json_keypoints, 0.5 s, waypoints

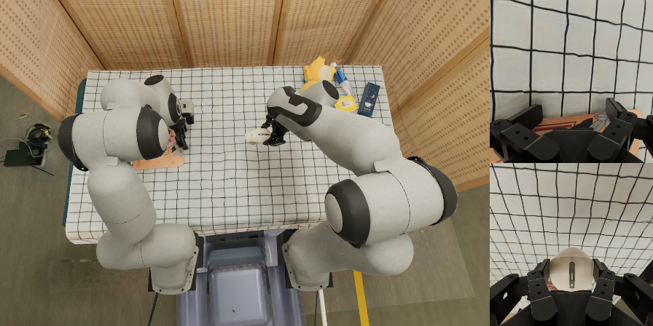R 402 -102 163, -3 50 -87, -100 -8 -1, 54. L 453 225 5, -27 -17 -95, -95 -9 29, 85. Camera -47 2 1170, 32 -2 -95, -2 -100 1
{"right": {"points": [405.9, -162.0, 266.6, 438.9, -99.2, 162.9, 365.0, -105.2, 162.3]}, "left": {"points": [485.8, 245.6, 118.9, 403.2, 220.1, 20.4, 503.3, 229.4, -9.9]}}

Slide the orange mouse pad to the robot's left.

{"right": {"points": [415.9, -155.0, 256.6, 428.5, -93.6, 152.8, 394.3, -96.1, 152.9]}, "left": {"points": [482.9, 251.2, 128.4, 402.1, 226.3, 28.3, 502.6, 235.9, -0.2]}}
